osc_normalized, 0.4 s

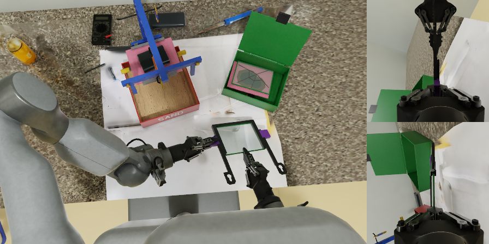R 258 -202 99, 91 19 -37, -40 19 -90, 3. L 295 -117 101, 26 -91 -31, -40 19 -90, 11. Camera 129 1 1044, 24 -2 -97, -7 -100 0

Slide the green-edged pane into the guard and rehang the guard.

[-0.004, -0.003, 0.000, 0.001, 0.004, -0.004, 0.59, 0.000, 0.000, 0.000, -0.002, 0.001, -0.001, 1.00]
